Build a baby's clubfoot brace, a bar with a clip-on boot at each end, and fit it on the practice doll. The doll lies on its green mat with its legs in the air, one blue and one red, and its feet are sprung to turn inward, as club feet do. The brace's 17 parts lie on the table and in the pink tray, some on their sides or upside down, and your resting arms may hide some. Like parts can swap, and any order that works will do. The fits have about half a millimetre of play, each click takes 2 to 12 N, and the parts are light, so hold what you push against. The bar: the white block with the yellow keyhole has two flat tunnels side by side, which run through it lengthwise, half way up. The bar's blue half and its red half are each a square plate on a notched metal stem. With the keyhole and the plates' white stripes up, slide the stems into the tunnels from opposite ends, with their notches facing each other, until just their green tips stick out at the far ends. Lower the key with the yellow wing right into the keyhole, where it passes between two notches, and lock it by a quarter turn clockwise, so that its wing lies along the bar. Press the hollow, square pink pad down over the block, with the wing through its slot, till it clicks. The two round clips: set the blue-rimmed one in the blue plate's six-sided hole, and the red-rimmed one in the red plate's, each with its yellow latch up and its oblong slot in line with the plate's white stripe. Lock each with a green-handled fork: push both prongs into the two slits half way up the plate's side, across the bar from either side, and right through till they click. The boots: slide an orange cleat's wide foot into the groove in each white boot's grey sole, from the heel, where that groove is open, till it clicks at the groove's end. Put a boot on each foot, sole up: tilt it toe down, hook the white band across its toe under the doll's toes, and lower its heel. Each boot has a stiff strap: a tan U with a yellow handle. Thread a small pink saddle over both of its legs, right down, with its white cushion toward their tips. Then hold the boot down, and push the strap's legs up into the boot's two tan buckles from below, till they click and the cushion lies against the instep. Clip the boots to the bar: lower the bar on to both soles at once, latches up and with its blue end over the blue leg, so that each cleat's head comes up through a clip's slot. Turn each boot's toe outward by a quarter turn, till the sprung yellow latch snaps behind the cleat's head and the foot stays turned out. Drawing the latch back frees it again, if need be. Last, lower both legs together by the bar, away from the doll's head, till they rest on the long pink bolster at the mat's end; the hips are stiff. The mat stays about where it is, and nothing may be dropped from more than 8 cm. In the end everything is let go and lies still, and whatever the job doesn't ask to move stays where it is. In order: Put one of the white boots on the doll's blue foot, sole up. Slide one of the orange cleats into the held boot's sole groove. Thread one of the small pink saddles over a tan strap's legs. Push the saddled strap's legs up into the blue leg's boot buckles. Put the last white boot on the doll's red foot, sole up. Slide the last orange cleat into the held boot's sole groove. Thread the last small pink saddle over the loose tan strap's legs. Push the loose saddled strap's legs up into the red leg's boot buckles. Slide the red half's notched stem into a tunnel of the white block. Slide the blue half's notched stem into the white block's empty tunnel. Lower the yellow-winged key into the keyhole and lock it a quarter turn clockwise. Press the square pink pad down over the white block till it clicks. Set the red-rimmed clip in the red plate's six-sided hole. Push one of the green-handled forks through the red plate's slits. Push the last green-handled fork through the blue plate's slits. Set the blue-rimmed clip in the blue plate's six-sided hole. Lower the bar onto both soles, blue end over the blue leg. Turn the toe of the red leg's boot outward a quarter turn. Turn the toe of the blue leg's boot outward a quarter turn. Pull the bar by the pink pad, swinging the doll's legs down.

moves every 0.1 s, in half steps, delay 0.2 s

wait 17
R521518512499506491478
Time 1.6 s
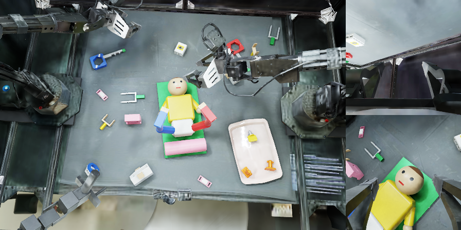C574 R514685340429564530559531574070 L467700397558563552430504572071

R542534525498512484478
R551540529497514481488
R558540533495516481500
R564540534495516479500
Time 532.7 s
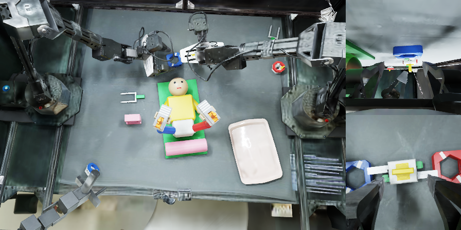C574 R523714373492584554598498518054 L503717366587548514486496599070

R493372529487486499500 L524432466514528486500
R500384534483484495500 L532426463517530485500
R502402529481480495500 L529426460518532486500
R499414519478478496500 L527426459518532486500
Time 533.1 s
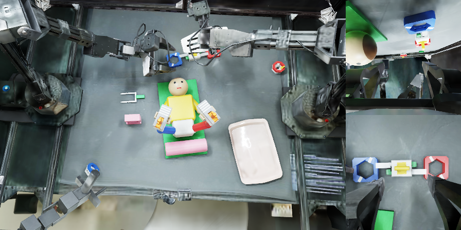C574 R523697374491588548596495527054 L506704358592539501504488599070

R498426512479476498500 L519430458520530488500
R494434510481474499500 L512436459519530490500
R495454509489484502500 L508460480513518494500
R493468508487482499500 L499474480514520497500
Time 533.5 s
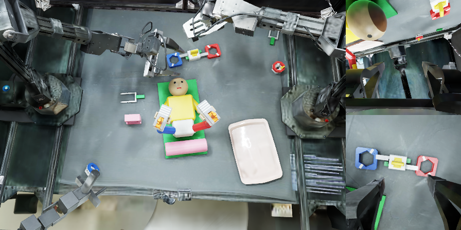C574 R524686376491594533590494543054 L511691347593532484524476594070

R493480508484476498500 L491480473518524498500
R490494509480474496500 L480490469519528501500
R491504512479474494500 L470506467519530505500
R492502510488484498500 L457528468519530512500
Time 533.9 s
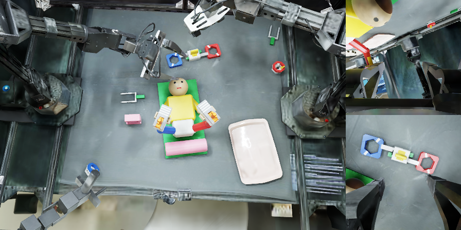C574 R523682375489597521582497557054 L510685339590532471539465585070

R496498509496494500500 L448544473518530515500
R495490507 L461540491512516513500
R496490509 L457546496509514514500
R498490510 L446554494510516519500
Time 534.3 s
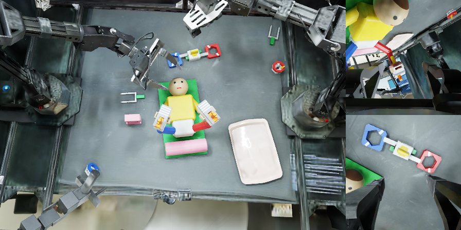C574 R522684375490599512576500565054 L503688330581540457558458570070

R498490510 L453548499507512516500
R498490510 L449550499506514517500
R498490510 L441556498507516520500
R498490510 L447550503506512517500
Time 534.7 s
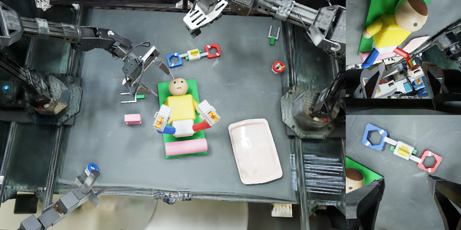C574 R522684375490599512576500565054 L496694326571548449570458558070

R498490510 L443550503507512520500
R499492508 L435552501508516523500
R499492508 L443546503505512519500
R499492508 L437546501505514519500
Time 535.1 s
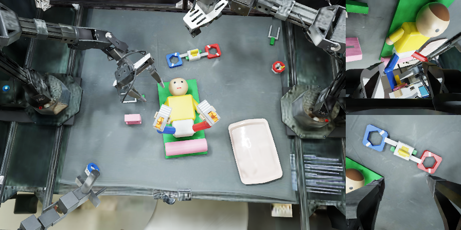C574 R522683375490599512576500565054 L486700322559557443581461545070

R499492508 L435548501505516521500
R499494508 L445542502503512520500
R499494508 L454538503502512522500
R499494508 L458534503500512522500
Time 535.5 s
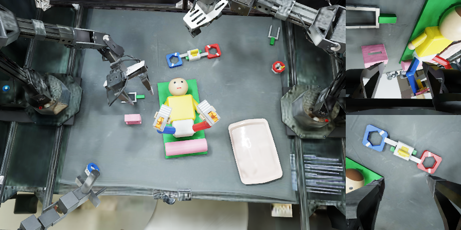C574 R522683375490599512576500565054 L476706319545565439589467530070

R498494506 L463532503500510522500
R499494504 L474524505498506516500
R500496504 L487520501497508518500
L493518497496510522500
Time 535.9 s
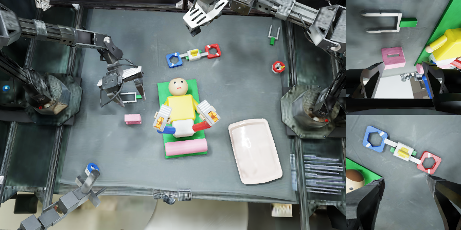C574 R522683376489599512576500565054 L468710318531570436595476520070

L495516496494512521500
L500516496494512521500
L506514496493510523500
L507514492493510523500
